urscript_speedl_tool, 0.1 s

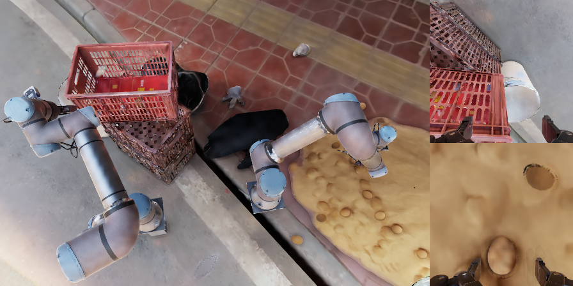R 821 1533 637, 0 100 0, 41 0 91, 71. L -620 1009 623, -10 86 51, -99 -1 -17, 88. Camera 1650, 0 90 43, 100 0 0

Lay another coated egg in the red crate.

speedl(in_tool([0.003, 0.001, 0.001, 0.00, 0.00, 0.00]), a=5) # right
rq_move(45) # right
speedl(in_tool([0.000, 0.000, 0.000, 0.00, 0.00, 0.00]), a=5) # left
rq_move(0) # left
